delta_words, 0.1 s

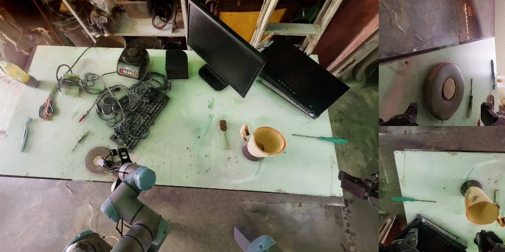R 427 533 32, 2 88 47, -100 -1 6, 88. L -397 869 102, -73 63 25, -60 -77 20, 87. Camera 948, -3 95 31, 100 3 0

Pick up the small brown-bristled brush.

R left 2 down 12 away 43 tipnear 5 ccw 1 tipleft 4 L open 1
